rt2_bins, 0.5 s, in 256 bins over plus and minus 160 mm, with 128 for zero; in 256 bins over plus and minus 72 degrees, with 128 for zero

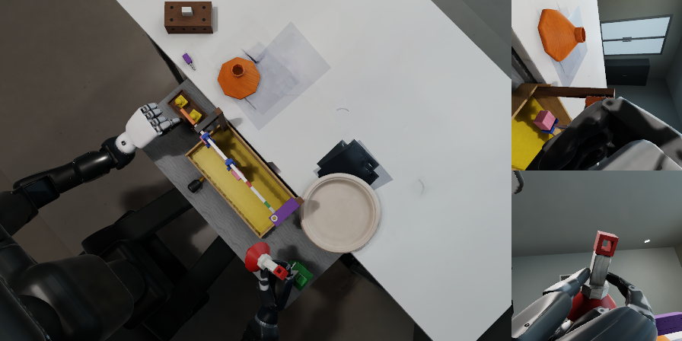R 386 -179 219, 13 71 69, 99 -6 -13, 17, tips -10 89 177, -15 129 188, -23 87 125, -40 84 125, -57 84 116. L 428 225 143, 91 -34 -23, 19 -12 97, 0, tips 21 106 167, 22 136 171, 26 104 118, 46 107 114, 62 108 107. Camera 437 -63 1102, 6 8 -100, 80 -61 0

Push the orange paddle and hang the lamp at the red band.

0 124 138 77 75 113 118 255 128 128 128 128 128 128 128 128 128 128 128 128 128 128 128 136 130 127 127 128 128 255 128 128 128 128 128 128 128 128 128 128 128 128 128 128 128
